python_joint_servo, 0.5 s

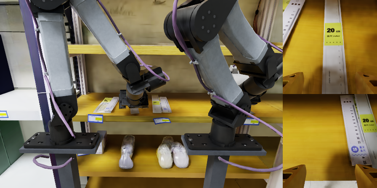R joints -63 49 16 -27 -44 -50, 186 -341 63, 79 0 -62, 0 -100 0, 55. L joints -67 89 33 -16 -49 -65, 216 39 33, 77 11 -62, 12 -99 -1, 57. Camera -414 -8 282, 95 2 -31, 2 -100 0
right.servo_j([-1.098, 0.862, 0.284, -0.467, -0.768, -0.873])
right.gripper.move(0.055)
left.servo_j([-1.168, 1.559, 0.580, -0.275, -0.855, -1.142])
left.gripper.move(0.057)

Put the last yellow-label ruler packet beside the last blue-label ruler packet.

right.gripper.move(0.056)
left.servo_j([-1.046, 1.659, 0.550, -0.004, -0.806, -0.974])
left.gripper.move(0.062)
